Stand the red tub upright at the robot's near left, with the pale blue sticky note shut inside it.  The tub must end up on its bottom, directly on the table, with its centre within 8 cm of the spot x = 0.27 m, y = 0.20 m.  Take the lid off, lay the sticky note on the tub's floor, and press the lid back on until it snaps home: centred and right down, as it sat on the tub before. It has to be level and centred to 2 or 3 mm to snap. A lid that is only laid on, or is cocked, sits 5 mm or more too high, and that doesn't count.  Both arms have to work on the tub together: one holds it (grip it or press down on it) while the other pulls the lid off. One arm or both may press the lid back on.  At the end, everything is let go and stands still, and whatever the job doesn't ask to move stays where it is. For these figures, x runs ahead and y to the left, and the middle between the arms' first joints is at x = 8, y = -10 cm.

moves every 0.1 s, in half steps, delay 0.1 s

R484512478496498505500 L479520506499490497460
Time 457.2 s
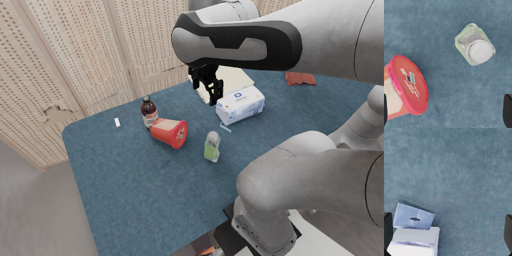C553 R614623440503600500555499416085e677538340 L508625374502600498554497416085e569538277

R468524456492498512500 L458540512496480494460
R463528450492498512500 L451548516496482494460
R466526456492498512500 L454542519496482494460
R465526453490498512500 L457536518496478494461
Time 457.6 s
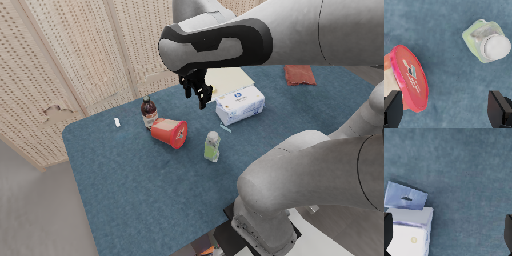C553 R608627432496600495556498417085e679539339 L500633376506600495564493423059e563534286

R466524456492498512500 L456538513496482494470
R467524454494498513500 L455544517495482496478
R463524450491498514500 L457542518495478496487
R467526454492496512500 L457538516496482494500
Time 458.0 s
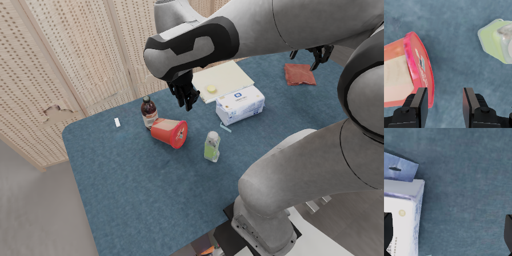C553 R601632423488599488557497418085e683540340 L491641379510599493574488434026e555531298

R465526457492496512500 L455542517496482494500
R466524456492498512500 L460540514497480495500
R466524456493498510500 L462538513497482495500
R483514476496498505500 L479522508499490497500
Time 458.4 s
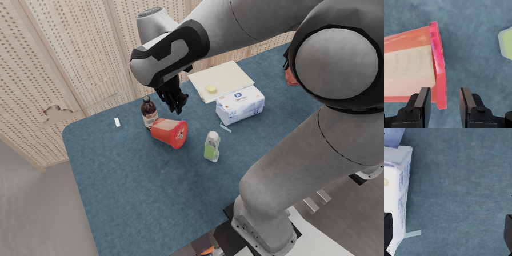C553 R594637413480596482559497419085e686540342 L482650381514599492582483446024e546531309

R485510481496500505500 L494518506499492497500
R483508480496500507500 L506522502499492497500
R482512477496498507500 L503530499499492497500
R487512483 L499526502498494499500
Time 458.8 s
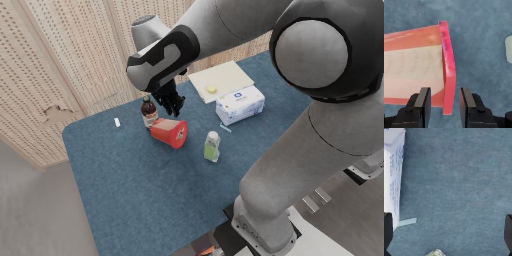C553 R591640409476595479560497420085e687540343 L481654382517598491585481451024e542531313

R489508488499498504500 L499516502498496499500
R489508488499498504500 L502514501499496497500
R489508488497500503500e492498498 L501514503501496498500
R489506488e490496497 L499514502500496500500
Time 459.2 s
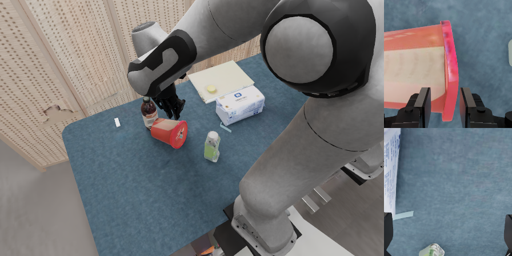C553 R589641406474594477560497420085e688540344 L481658382518598491587480454024e540532315

R490506491499498504500 L500514500500496500500
R494504494 L500512500
R497504497 L499506502
hold
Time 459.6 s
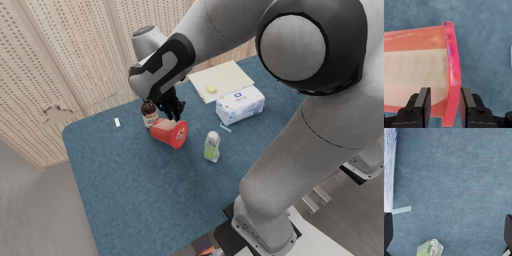C553 R588642404473593476561498421085e687540344 L481661382518598491588480456024e539532317

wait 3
L500506500
L501512498
L501512498
L501512498
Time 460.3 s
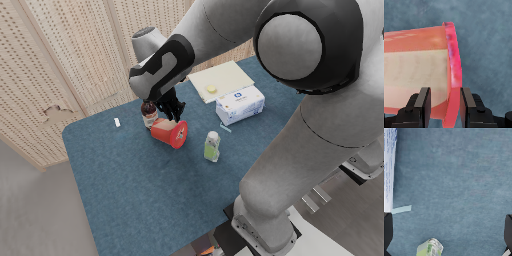C553 R587642404472593476561498421085e687540344 L481662382519598491588479456024e539532317

L501512498
L500510500
L500512500
L501512498
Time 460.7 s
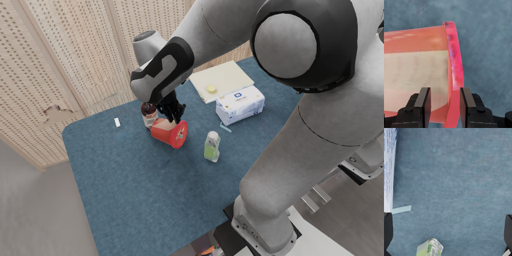C553 R587642404472593476561498421085e687540344 L481664381519598491588479456024e538533318

L501512498
L501510498
L500508500
L503512499
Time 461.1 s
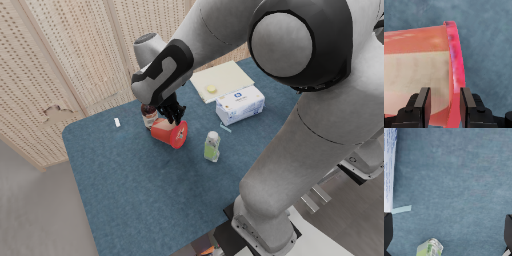C553 R587642404472593476561498421085e687540344 L481666381519598491588479456024e537533319

L503514499
L502512501
L502508501
L500500500
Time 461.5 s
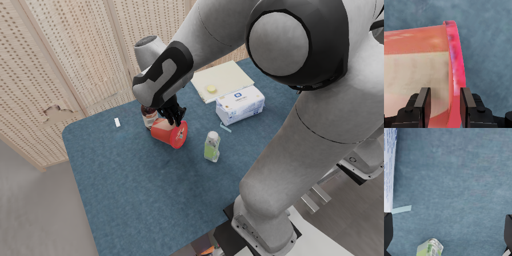C553 R587642404472593476561498421085e687540344 L481667381519598491588479456024e537533319

hold
hold
hold
hold
L500498500
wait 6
L500500500500500500477
L500500500500500500477
L500500500500500500481
L500500500500500500488
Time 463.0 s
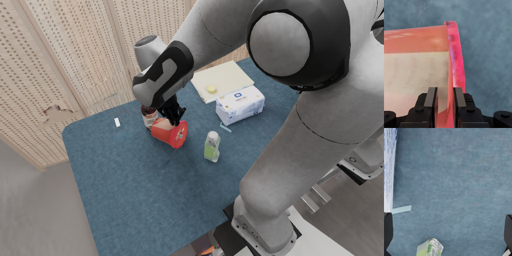C553 R587642404472593476561498421085e687540344 L481667381519598491588479456012e537533319

L500500500500500500488
L500500500500500500488
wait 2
L495480477499496491490
L491462455497494482490
L487454450498494480490
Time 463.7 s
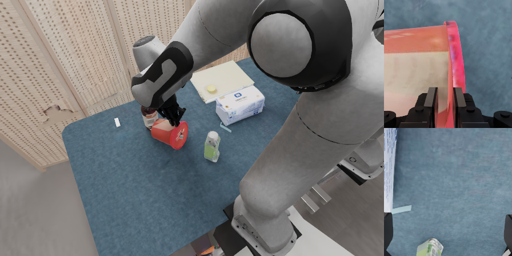C553 R587642404472593476561498421085e687540344 L481665378523597491587476458012e537533318

L494462452497492478490
L506474447495490471490
L501482458497492478490
L495480456498492479490
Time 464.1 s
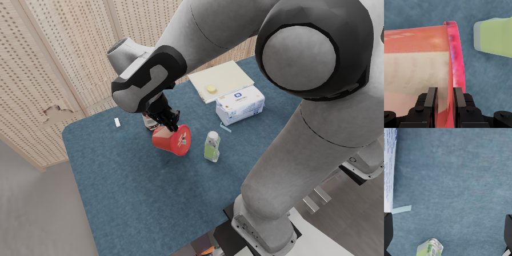C553 R587642404472593476561498421085e687540344 L481658366539591490584460465012e537532315

L509482451496490472490
L506486456498492474490
R486514479494500504500e492496504 L494486460498492480490
R470530455491498510500e493492517 L507484464495492475490
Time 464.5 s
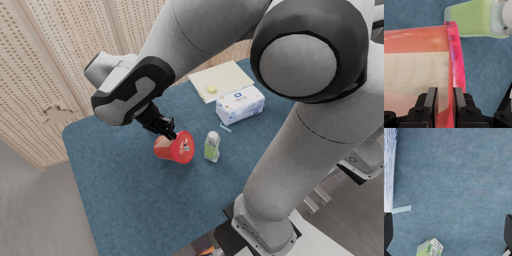C553 R587642404472593475561497421085e687540345 L481655356554583492579446471012e533533315

R469536452493498510500 L507482458496492473490
R470536457495500509500 L499488456497492476490
R468532454494498513500 L513488460496490473490
R470532457494498511500 L515492465497492476490
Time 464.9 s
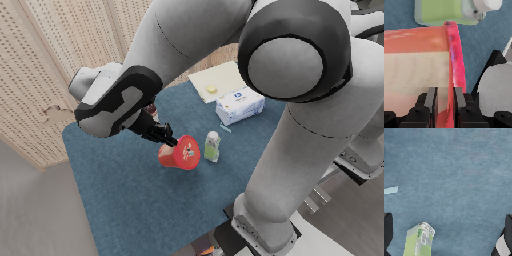C553 R581649394466589469562497422085e685537350 L483652348569572493569431478012e528535316

R470534457494500511500 L515500467499490477490
R467532454492498512500 L526502472496490473490
R470534457493498510500 L526506477496492473490
R471534459493498510500e447480535 L527512481497492476490
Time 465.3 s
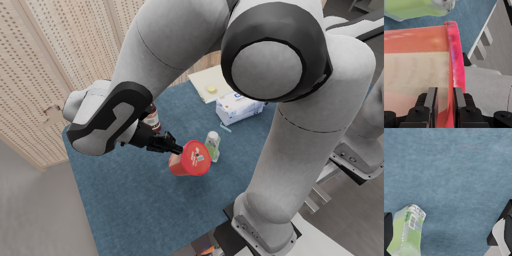C553 R574657383460584463564497423085e679533360 L489653340583556496555418485012e521538319

R466530456492498512500e440484531 L536512484498490474490
R468530456494500513500 L538514485497490476490
R470534457495500509500 L535520488497490476490
R465530453494498513500 L540516494498490474490
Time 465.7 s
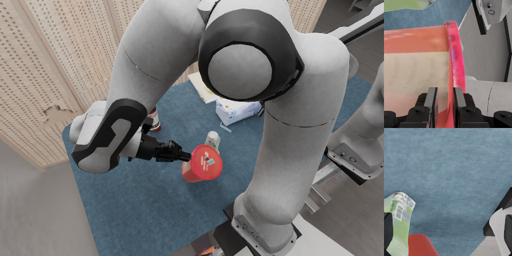C553 R568662375454579458565498424085e668530366 L495655337590543501542410490012e515541321

R467530458494498511500 L537516495497492476490
R466536462493500510500 L536520499497492476490
R464536461492498512500 L538516506496490473490
R465534464494498511500 L536516507497490476490
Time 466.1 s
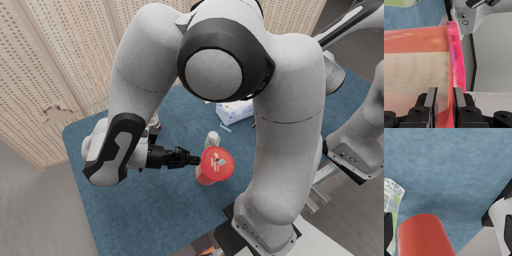C553 R562668365449572453566498425085e653530370 L504659336596526506526404495012e508546325

R464538469495498509500 L535520509497490476490
R457538470495498509500 L537514514496490473490
R460540473493500508500 L536516513495492475490
R462544475496500507500 L527524513499494483490
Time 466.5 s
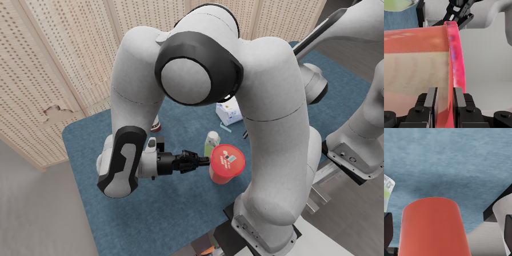C553 R554677359445567449567499426085e636533373 L512663337599508512508400499012e501553329

R460536473495498509500 L519520512499494489490
R462538475496498507500 L518520510499496489490
R477524486 L511514506500498494490
R483516493499500504500 L503508505
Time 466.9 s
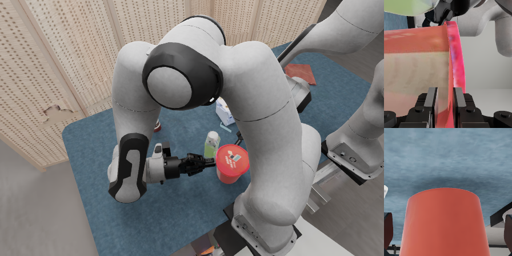C553 R546685354443562446568500427085e621538375 L517667339599500515500400500012e496558332

R485512489496500505500 L497504503
R481520486 L499504502
R485520489499498504500 L501506503
R485510493 L501506503
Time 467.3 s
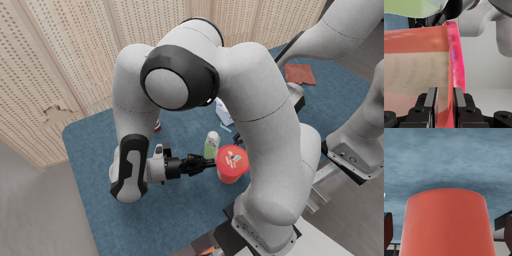C553 R543688352441559445568500427085e615542376 L517669339599500515500400500012e495559332

R490506493 L499504502
R492510493497500501500 L499502502
R490508491 L499502504
R492510493 L499504504
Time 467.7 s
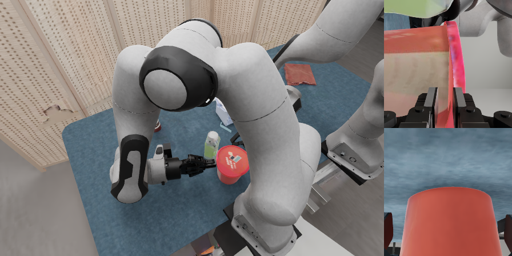C553 R541690350441558444569500427085e612544376 L517670339599500515500400500012e495560332

R493506496499500502500 L499504502
R497502497
hold
hold
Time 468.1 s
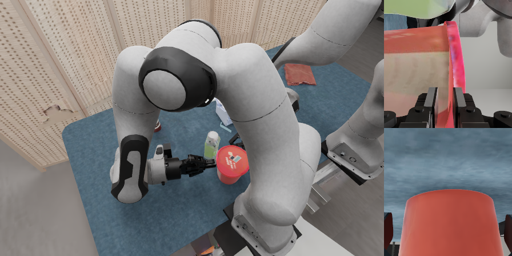C553 R540691350440557444569500427085e610545377 L517670339599500515500400500012e494560333

hold
hold
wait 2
R494504492
R490510486
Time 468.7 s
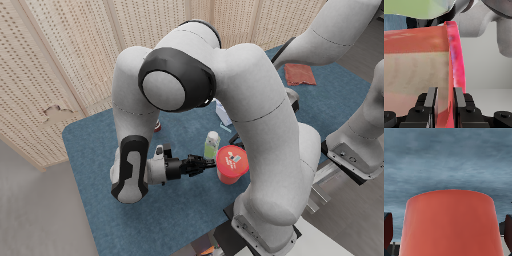C553 R540691350440557444569501427085e610545377 L517670340599499515499400500012e494561333

R487514483
R489514488
R490510493
R492510493
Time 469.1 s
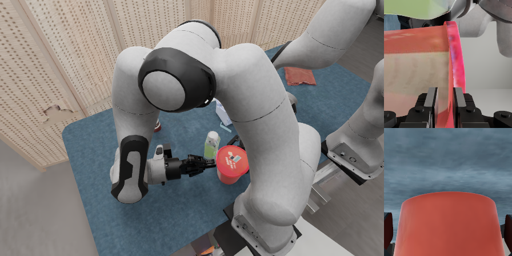C553 R538693347440557444569501427085e607547376 L517670340599499515499400500012e494561332

R490512491
R491512489
R494508494
R499504497
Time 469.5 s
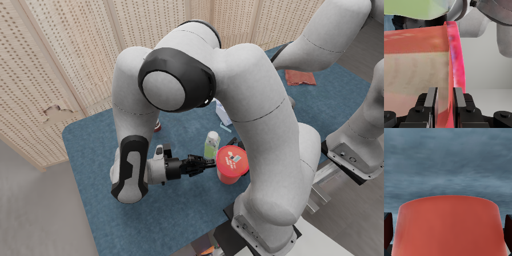C553 R536695346440557444569501427085e606548376 L517670340599499515499400500012e494561332

hold
hold
hold
R500502500500500500484
R500502500500500500484
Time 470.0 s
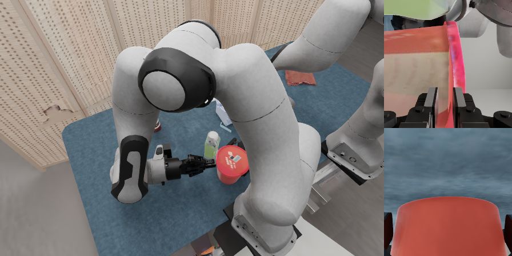C553 R536695345440557444569501427083e605548376 L517670340599499515500400500012e494561332

R498502499500500500487
R498504499500500500492
R498504499500500500492 L503494499499500504490
R498502499500500500492 L503488499498500508490
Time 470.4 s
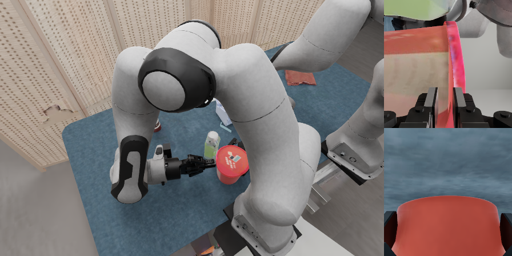C553 R536695345440557444569501427077e606548376 L517670340599500515500400500012e495560332

L503480499498500512490
L503474499498500514490
L503470499497500510490
L503472497
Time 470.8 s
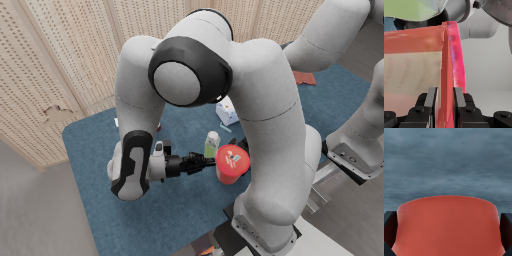C553 R536695345440557444569501427077e605548376 L516667340598509516509400501012e500554330

L503478499500502500490
L501482496
L501480498
L501478496
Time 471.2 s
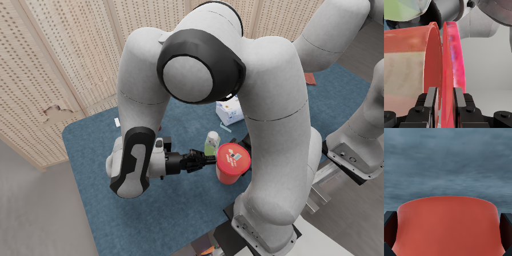C553 R536695345440557444569501427077e605549376 L517664340598510515510401500012e503551328

L501478496
L501482498
L501488498
L501494496
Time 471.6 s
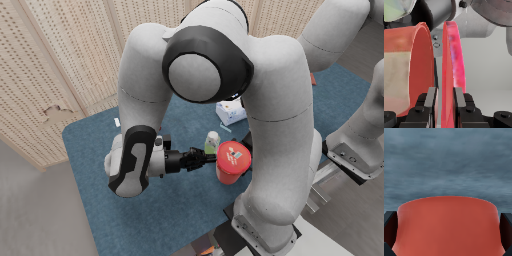C553 R536695345440557444569501427077e605549376 L517661340598510515511401500012e505549327

L503494497
L501494498
L501496498
hold
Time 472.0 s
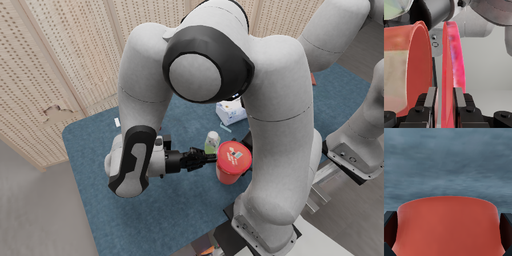C553 R536695345440557444569501427077e605549376 L517661340598510515510401501012e505549327

hold
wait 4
R502502501500500500514 L487490496
R502502501500500500509 L471482493
R504502501500500500509 L459476489499498497490
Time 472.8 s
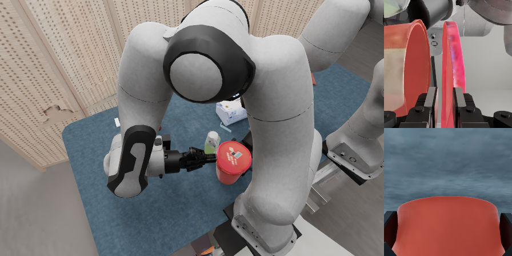C553 R536695345440557444569500427084e605549376 L514659339598510515510401501012e505549327

R501496503 L462478488
R509494511 L466486489
R519494519 L463488490
R533472527508490501500 L465490491501502496490
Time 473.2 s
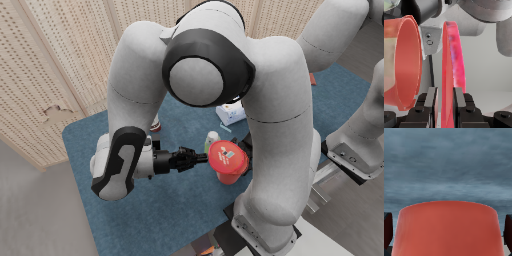C553 R537695347440557444568501427085e606548376 L508656337598509516509400502012e503549325

R538450533516482501500 L468494490
R531446529517484499500 L475500492
R529454528517484499500 L469500492
R533462534521478498500 L464496488
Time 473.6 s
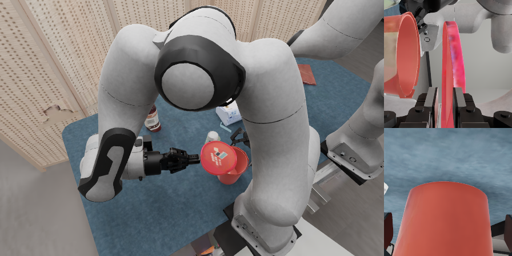C553 R543687353445563445576509435085e617541375 L502654335599508515508400502012e500552326

R523462545525474500500 L456498486501500496490
R512468542527472500500 L458500487
R504488539528472498500 L459502489
R499492542528474498500 L459500489503500499490
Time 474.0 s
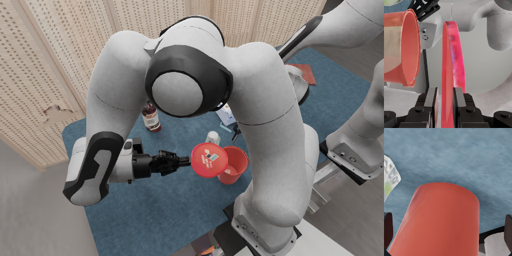C553 R546681361455573448586521454085e626536374 L494654333599506515506400502012e496556325

R497488541527474500500 L457498489
R499488542527474500500 L458502487501500496490
R502490540528474498500 L458502487
R499488542528474498500 L459500489501500496490
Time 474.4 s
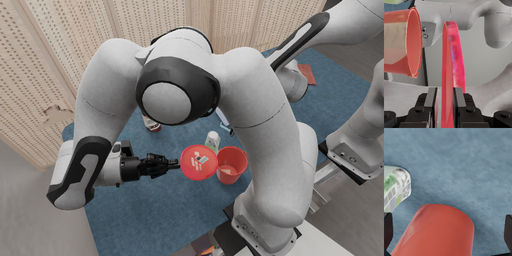C553 R546679369464583457593529478085e628535374 L485654330599505515505400501012e492560325

R498488539528474498500 L457500489
R498490539527474500500 L457500489501500496490
R499494537527474500500 L475502492
R500496534528474498500 L492502499
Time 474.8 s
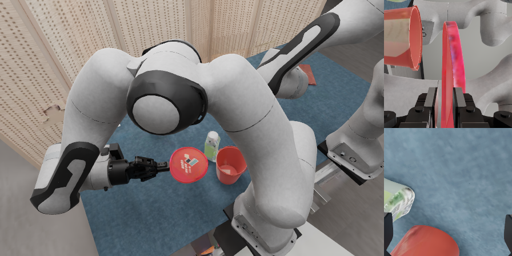C553 R545678377471590468595531503085e630534374 L478653328599503515503400501012e487565324

R501498530530474499500
R500500525530474499500
R500504521527474500500
R498506520527474500500
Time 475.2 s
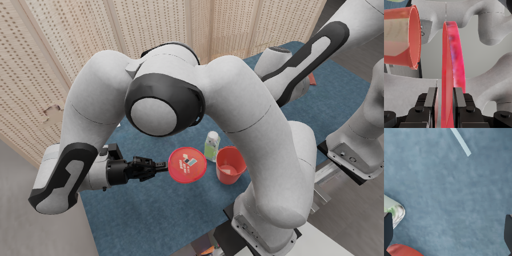C553 R544678383476596484591528532085e629535373 L477653328599503515503400501012e487566324

R496510518529476501500
R498512512530474499500
R498514508530474499500
R496512511529476501500
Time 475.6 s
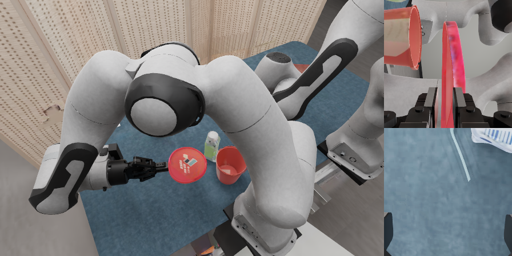C553 R543680385478597500582519555085e627536372 L477653328599503515503400501012e487566324

R494512511529476501500
R497512510527476500500
R496508507518486502500
R495508509518486502500
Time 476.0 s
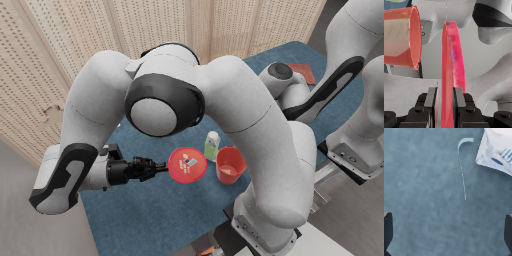C553 R541682387476596514572508569085e623538365 L477654328599503515503400501012e487566324

R497510510523480501500
R496508505518486502500
R500504500506496500500
R504498506e502496513
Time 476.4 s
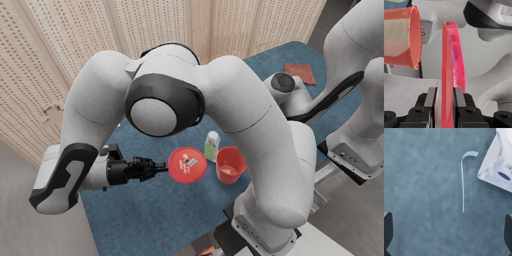C553 R541684387473594522564500577085e620540358 L477653328599503515503400501012e487566324

R503496505
R504500499
R503504497
hold
